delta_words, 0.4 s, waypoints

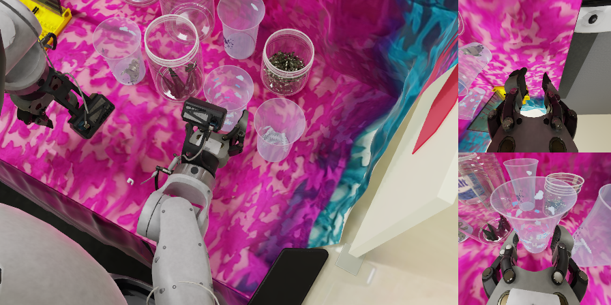R -3 891 385, 35 20 91, 93 0 -36, 69. L -300 831 351, 0 100 0, -55 0 -83, 29. Camera 946, 0 95 32, 100 0 0

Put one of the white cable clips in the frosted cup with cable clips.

R left 6 up 13 near 13 tipaway 0 close 41 L right 0 tipaway 0 open 1
